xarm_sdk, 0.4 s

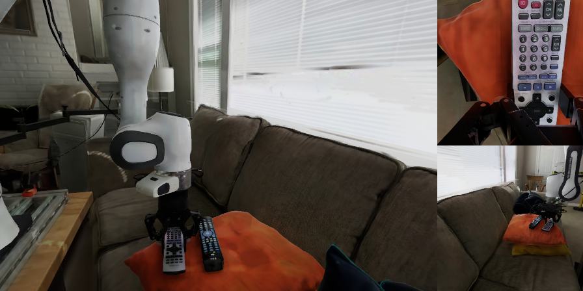R 372 52 201, -3 -9 -100, 100 -6 -3, 51. Camera 358 -466 622, 23 93 -27, 97 -24 2
arm.set_servo_cartesian([372.5, 52.2, 200.9, -178.4, 5.1, 86.7])
arm.set_gripper_position(487)

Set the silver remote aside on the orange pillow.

arm.set_servo_cartesian([377.1, 52.0, 181.1, -178.4, 5.1, 86.1])
arm.set_gripper_position(106)
